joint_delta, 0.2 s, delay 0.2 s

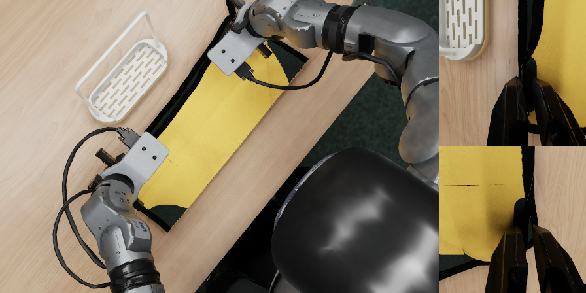R joints -41 -41 46 34 -20 9 39, 332 -213 47, 36 9 -93, 93 1 37, 10. L joints -39 29 -41 24 22 15 -40, 323 59 44, 34 -42 -84, -93 -4 -36, 10. Camera 107 88 1006, 12 -14 -98, -76 -65 0

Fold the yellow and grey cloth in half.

R495517509540493470484515 L497493496535500472517514
